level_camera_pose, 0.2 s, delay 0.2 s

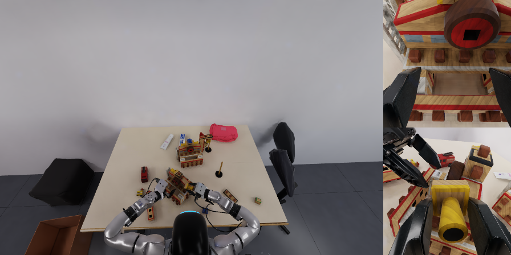R -13 850 353, -89 21 40, 36 -21 91, 31. L -124 892 374, 53 51 68, 79 0 -62, 67. Camera 1004, 0 72 70, 100 -1 0
R497712338411521540536479591031 L469723344553551568579500438067

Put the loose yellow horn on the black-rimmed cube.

R496710344418502557557496582000 L469723344553550568578500438067
